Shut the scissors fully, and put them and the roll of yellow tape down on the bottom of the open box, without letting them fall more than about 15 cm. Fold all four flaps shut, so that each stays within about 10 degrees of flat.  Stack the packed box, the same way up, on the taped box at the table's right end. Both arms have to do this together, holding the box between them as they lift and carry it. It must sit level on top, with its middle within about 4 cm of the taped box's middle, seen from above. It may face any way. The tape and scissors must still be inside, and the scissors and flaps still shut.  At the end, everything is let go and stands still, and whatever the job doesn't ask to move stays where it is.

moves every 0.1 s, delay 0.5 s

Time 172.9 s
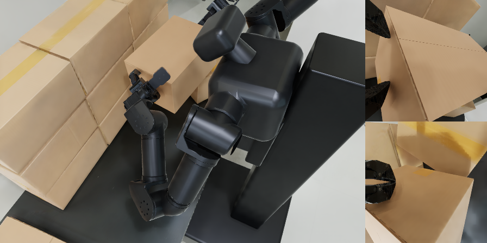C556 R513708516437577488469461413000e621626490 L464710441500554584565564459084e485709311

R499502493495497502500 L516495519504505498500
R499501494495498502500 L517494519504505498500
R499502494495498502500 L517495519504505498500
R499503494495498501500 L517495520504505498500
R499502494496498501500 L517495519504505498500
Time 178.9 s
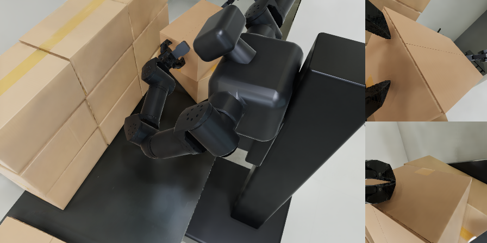C556 R548725579437577491463460416003e600642507 L494725506524541588561564453082e471698363

R505473509505502498538 L495472495501500500504e487487498
R505474509505502497527 L495472495501500500506e487486498
R505476508504503497533 L494475496501500501508
R504479507503502498523 L496477496500500501505
R503488504502501499514e499491499 L497487497
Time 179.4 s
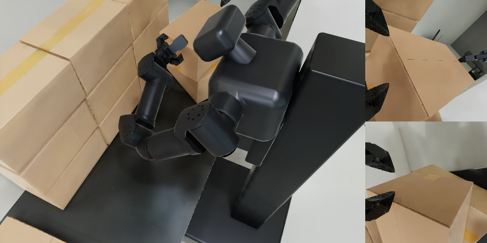C556 R552714583441581500457468416046e603637505 L491714503524541588561564453088e467696360

R501497502501500500506e499493499 L498493499
R505503501
R503503501
R501501501
hold
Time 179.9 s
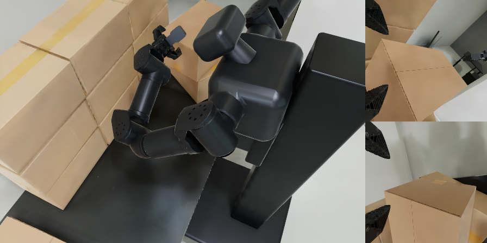C556 R553702587444583507453475416091e606633503 L489702501524541588561564454094e463691360

hold
hold
hold
hold
hold
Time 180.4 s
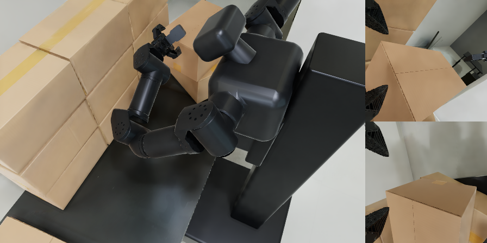C556 R554702587444583507453476415095e605631503 L489702500523541588561565454095e462690360

hold
hold
hold
hold
hold
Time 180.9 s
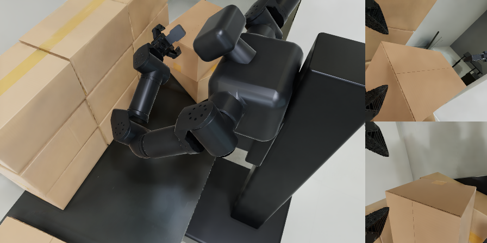C556 R554702587445583507452476415095e605631503 L489701500524541588561565454095e462690359

hold
hold
hold
hold
hold
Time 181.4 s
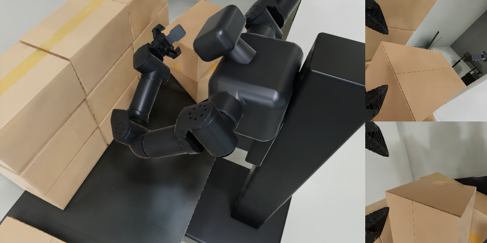C556 R554702587445583507452476415095e605631503 L489701500524541588561565454095e462690359

done
